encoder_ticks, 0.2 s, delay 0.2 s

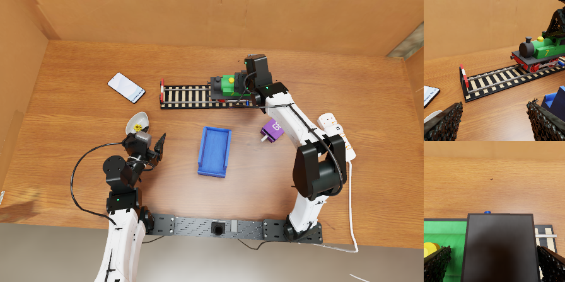R joints 22 114 89 -21 10 13, 518 -88 146, 69 7 -72, 7 -100 -2, 73. L joints 12 39 7 19 30 7, 279 223 176, 93 -32 -20, -33 -94 -1, 56. Camera 28 31 901, 31 1 -95, 5 -100 1
2293,3349,3064,1806,2166,2197,73,2179,2489,2126,2260,2386,2133,56

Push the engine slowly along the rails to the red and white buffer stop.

2331,3386,3112,1777,2201,2233,73,2192,2493,2122,2254,2386,2140,56
